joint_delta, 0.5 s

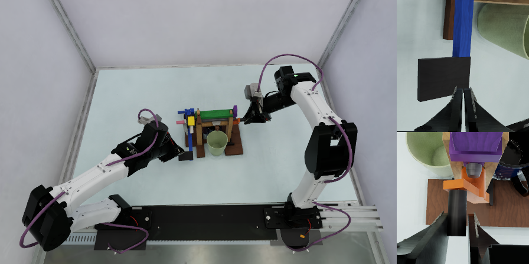R joints 6 102 87 -72 -59 -87, 316 -148 179, -6 86 -51, 100 7 0, 12. L joints -40 61 39 -22 -4 -61, 221 95 129, 59 -41 -70, 17 -78 60, 0. Camera -185 7 961, 50 2 -87, 0 -100 -3

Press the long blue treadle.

R500500500500500500488 L504516490520536511500
